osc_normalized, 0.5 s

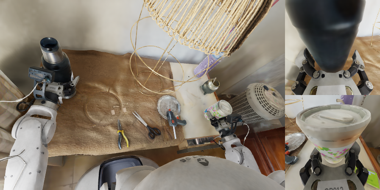R 343 -454 82, 99 5 -15, 5 -100 0, 75. L 525 321 154, 97 -25 0, -25 -97 0, 126. Camera 149 197 701, 41 -32 -85, -14 -95 29

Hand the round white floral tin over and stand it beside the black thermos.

[-0.009, 0.046, 0.050, 0.003, 0.003, 0.036, 0.45, -0.053, 0.010, 0.004, 0.000, 0.000, 0.000, -1.00]
